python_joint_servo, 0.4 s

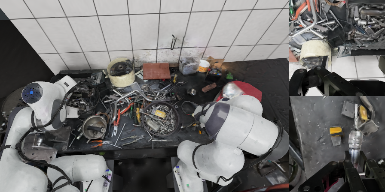R joints -36 -6 3 -169 1 163 59, 270 -468 60, -2 1 -100, 100 -6 -2, 20. L joints 1 -63 7 -160 5 127 5, 354 334 406, 49 -1 -87, 4 100 1, 88. Camera -94 -25 1127, 51 -1 -86, -4 -100 -2
right.servo_j([-0.623, -0.102, 0.048, -2.951, 0.011, 2.838, 1.024])
right.gripper.move(0.020)
left.servo_j([0.015, -1.094, 0.129, -2.800, 0.083, 2.219, 0.083])
left.gripper.move(0.088)

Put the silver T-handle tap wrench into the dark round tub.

right.servo_j([-0.462, -0.321, 0.181, -2.933, 0.117, 2.620, 1.238])
right.gripper.move(0.000)
